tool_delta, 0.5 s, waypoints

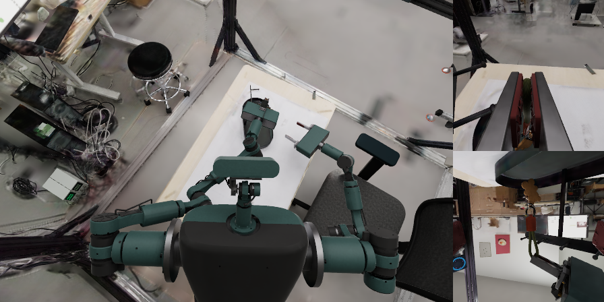R 314 1060 471, -71 29 65, -68 -1 -73, 85. L 173 967 581, 33 34 88, 93 4 -37, 4. Camera 1185, -1 95 33, 100 1 0

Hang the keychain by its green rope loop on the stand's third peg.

R497498500501499499501 L497496500500499500496
